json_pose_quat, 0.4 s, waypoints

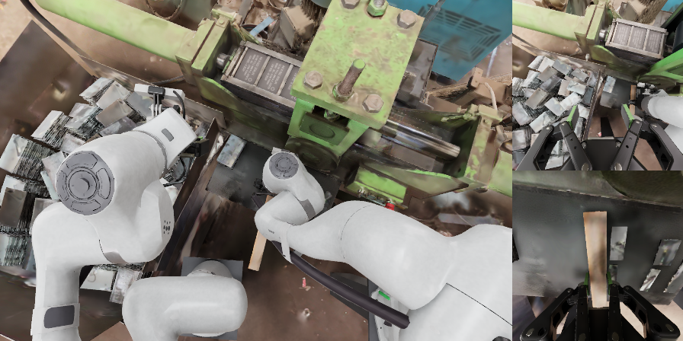R 313 122 16, 0 1 -100, -18 -98 -1, 35. L 351 355 387, 49 -2 -87, -3 -100 0, 88. Camera 135 168 996, 25 2 -97, 8 -100 0
{"right": {"position": [0.313, 0.122, 0.016], "rotation": [0.005, -0.996, 0.093, 0.001], "gripper": 0.035}, "left": {"position": [0.351, 0.355, 0.387], "rotation": [0.005, 0.967, -0.013, 0.255], "gripper": 0.088}}

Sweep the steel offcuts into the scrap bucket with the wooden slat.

{"right": {"position": [0.301, 0.097, 0.020], "rotation": [-0.002, -0.992, 0.127, 0.003], "gripper": 0.020}}
